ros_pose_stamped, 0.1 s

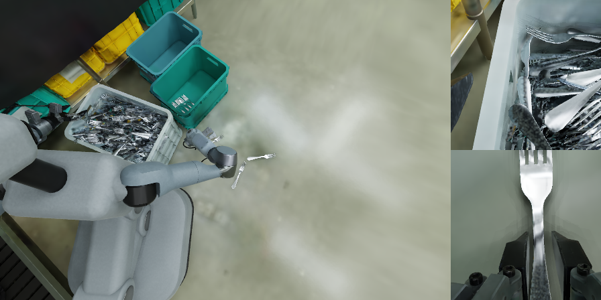R 357 -361 16, 17 -23 -96, -80 -60 0, 18. L 415 339 374, 78 -20 -60, -24 -97 1, 101. Camera -36 -482 1365, 25 1 -97, 5 -100 0
right_pose: {position: {x: 0.3571, y: -0.3613, z: 0.0157}, orientation: {x: 0.884, y: -0.445, z: 0.127, w: 0.066}}
right_gripper: {position: 0.0183}
left_pose: {position: {x: 0.4148, y: 0.3392, z: 0.3739}, orientation: {x: 0.888, y: -0.107, z: 0.444, w: 0.060}}
left_gripper: {position: 0.1014}

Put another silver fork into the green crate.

right_pose: {position: {x: 0.3570, y: -0.3596, z: 0.0156}, orientation: {x: 0.884, y: -0.446, z: 0.125, w: 0.063}}
right_gripper: {position: 0.0000}
